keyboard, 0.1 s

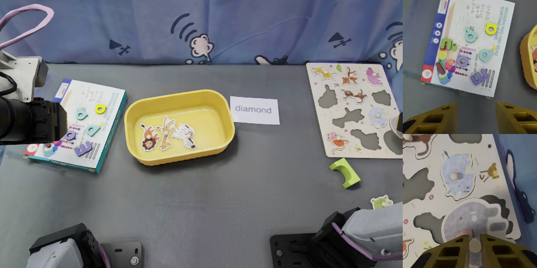R 473 541 290, 9 94 34, 97 0 -25, 9. L -255 438 229, -2 91 42, 100 -1 6, 32. Camera 625, 3 90 44, 100 -3 0

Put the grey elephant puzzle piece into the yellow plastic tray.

R> a8 r1 w1 q1 x9
